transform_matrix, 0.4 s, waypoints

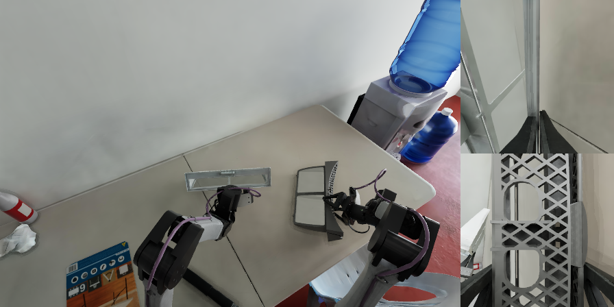R 417 -356 55, 60 62 -51, -16 -53 -83, 78. L 472 47 97, 90 1 -44, -44 -5 -90, 3. Camera -42 17 874, 67 2 -74, 0 -100 -2
right matrix: 0.786 -0.162 0.597 0.417 -0.579 -0.533 0.617 -0.356 0.218 -0.831 -0.513 0.055; gripper: 0.078
left matrix: 0.029 -0.438 0.898 0.472 -0.999 -0.054 0.006 0.047 0.046 -0.897 -0.439 0.097; gripper: 0.003

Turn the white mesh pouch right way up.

right matrix: 0.783 -0.128 0.609 0.420 -0.575 -0.524 0.629 -0.357 0.238 -0.842 -0.484 0.062; gripper: 0.037
left matrix: -0.003 -0.385 0.923 0.474 -1.000 0.006 0.000 0.044 -0.005 -0.923 -0.385 0.062; gripper: 0.000
